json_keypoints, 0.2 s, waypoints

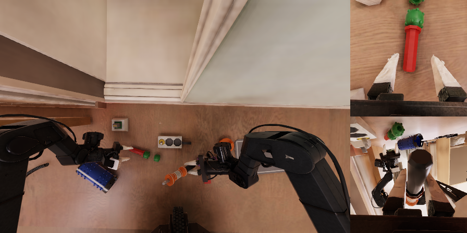R 99 -50 121, -20 92 -34, -97 -15 18, 24. L 144 257 50, -21 -69 -69, -96 28 1, 48. Camera 357 7 605, -3 0 -100, -1 -100 0
{"right": {"points": [123.0, -160.1, 161.8, 120.5, -46.7, 116.7, 77.2, -53.2, 124.6]}, "left": {"points": [169.3, 340.1, 132.6, 111.4, 266.6, 50.1, 176.9, 247.4, 49.5]}}

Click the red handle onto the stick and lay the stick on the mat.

{"right": {"points": [121.8, -162.0, 161.4, 107.4, -50.5, 118.3, 88.0, -53.4, 121.9]}, "left": {"points": [169.9, 338.5, 131.8, 112.3, 264.8, 49.3, 177.3, 245.6, 48.9]}}
